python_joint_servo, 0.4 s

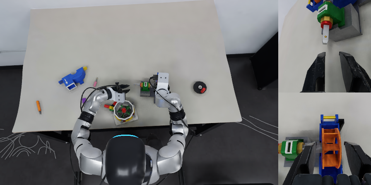R joints -41 -24 3 -8 104 72 -87, 365 -144 128, 71 -6 -70, -8 -100 0, 40. L joints -36 33 -28 17 11 -13 -46, 363 22 81, 43 -78 -46, -73 0 -68, 19. Camera -10 -36 1051, 34 0 -94, -1 -100 -1
right.servo_j([-0.710, -0.427, 0.045, -0.132, 1.807, 1.259, -1.515])
right.gripper.move(0.040)
left.servo_j([-0.626, 0.582, -0.490, 0.298, 0.185, -0.233, -0.805])
left.gripper.move(0.019)

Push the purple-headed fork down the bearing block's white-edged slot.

right.servo_j([-0.579, -0.567, 0.031, -0.504, 1.704, 1.264, -1.222])
left.servo_j([-0.149, 0.773, -0.158, -0.225, -0.034, 0.177, -0.658])
left.gripper.move(0.018)
